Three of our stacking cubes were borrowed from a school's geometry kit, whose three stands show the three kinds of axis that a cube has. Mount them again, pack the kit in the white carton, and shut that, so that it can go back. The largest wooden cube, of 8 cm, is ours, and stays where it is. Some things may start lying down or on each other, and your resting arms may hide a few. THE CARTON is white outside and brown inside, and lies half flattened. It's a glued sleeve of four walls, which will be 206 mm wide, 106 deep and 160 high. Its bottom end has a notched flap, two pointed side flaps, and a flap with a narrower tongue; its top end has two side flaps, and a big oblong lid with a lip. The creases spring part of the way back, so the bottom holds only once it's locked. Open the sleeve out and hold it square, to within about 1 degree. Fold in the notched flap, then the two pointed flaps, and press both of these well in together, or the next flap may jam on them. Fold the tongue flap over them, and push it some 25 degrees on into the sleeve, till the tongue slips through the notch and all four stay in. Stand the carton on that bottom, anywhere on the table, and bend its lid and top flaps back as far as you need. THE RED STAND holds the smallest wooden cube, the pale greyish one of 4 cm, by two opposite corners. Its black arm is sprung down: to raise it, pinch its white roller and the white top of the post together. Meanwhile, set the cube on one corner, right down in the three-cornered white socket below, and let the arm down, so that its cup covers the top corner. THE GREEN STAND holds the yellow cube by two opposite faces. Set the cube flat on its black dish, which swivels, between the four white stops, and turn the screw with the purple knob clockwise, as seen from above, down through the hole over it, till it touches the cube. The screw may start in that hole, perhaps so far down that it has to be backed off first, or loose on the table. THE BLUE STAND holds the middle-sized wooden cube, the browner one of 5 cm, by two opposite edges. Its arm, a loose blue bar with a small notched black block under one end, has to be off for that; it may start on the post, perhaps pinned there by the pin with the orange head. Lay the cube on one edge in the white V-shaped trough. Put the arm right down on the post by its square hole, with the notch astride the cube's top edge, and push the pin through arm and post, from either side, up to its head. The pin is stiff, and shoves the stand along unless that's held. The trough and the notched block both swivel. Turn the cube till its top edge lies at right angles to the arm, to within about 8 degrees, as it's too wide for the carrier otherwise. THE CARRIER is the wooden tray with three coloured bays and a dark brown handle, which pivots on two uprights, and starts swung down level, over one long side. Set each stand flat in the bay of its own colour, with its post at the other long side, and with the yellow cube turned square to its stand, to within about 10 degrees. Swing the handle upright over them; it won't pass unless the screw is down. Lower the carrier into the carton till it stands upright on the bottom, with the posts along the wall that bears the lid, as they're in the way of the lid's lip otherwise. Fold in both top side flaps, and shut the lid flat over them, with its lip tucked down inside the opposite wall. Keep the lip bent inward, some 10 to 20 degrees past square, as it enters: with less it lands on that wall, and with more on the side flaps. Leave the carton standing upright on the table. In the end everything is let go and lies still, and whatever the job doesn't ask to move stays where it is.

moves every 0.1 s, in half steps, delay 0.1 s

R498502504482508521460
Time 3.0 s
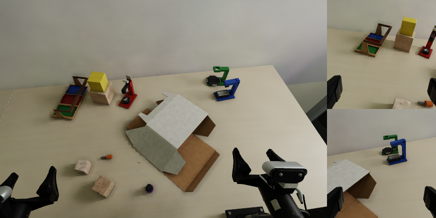C555 R564631304494527596599513503100 L411635288487527595598492516100

R497506508464514543460
R493504513451522558460
R490502519449526564471
R488504523449528564484
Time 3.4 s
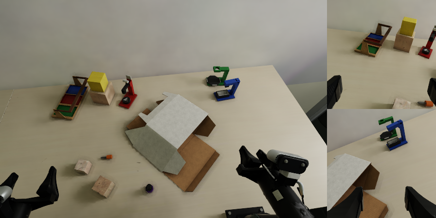C555 R563633305493548588592538487041 L411635288487527595598492516100

R486506527449530564495
R483506531449534564500
R481504535451536564500
R481508539451538562500
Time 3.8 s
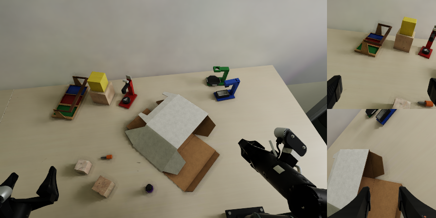C555 R561635309488566574572557461036 L411635288487527595598492516100

R480512543449538562500
R480518549447540560500
R480520551447542560500
R481524555445544560500
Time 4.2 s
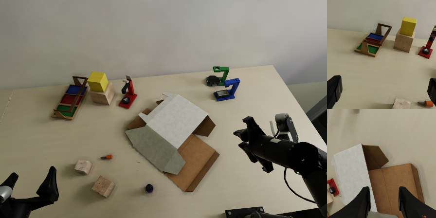C555 R558638317476581554534559427036 L411635288487527595598492516100

R481528555445544560500
R481532557445546560500
R481534557445546558500
R481538559443546558500
